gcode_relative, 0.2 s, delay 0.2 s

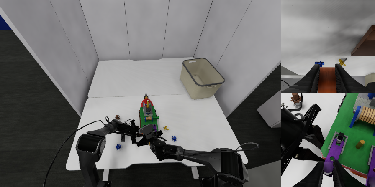R 271 47 161, 64 28 -72, 41 -91 2, 14. L 309 76 76, 3 -71 -70, 100 5 0, 22. Camera -45 70 929, 65 0 -76, -3 -100 -3

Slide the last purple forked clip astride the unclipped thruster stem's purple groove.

T1 G91 G1 X4.3 Y-0.5 Z0.2 A0.0 B0.0 C0.0 S0.0
T2 G91 G1 X0.0 Y0.0 Z0.0 A0.0 B0.0 C0.0 S0.0
